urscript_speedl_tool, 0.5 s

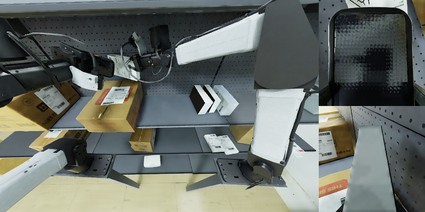R -150 155 461, -91 22 36, 37 4 93, 27. L -259 117 347, 21 18 96, -40 91 -8, 71. Camera 417, -1 70 71, 100 2 0

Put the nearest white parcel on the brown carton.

speedl(in_tool([-0.003, 0.005, 0.068, 0.15, -0.04, -0.09]), a=5) # right
rq_move(225) # right
speedl(in_tool([0.001, 0.000, 0.002, -0.01, 0.00, 0.00]), a=5) # left
rq_move(126) # left
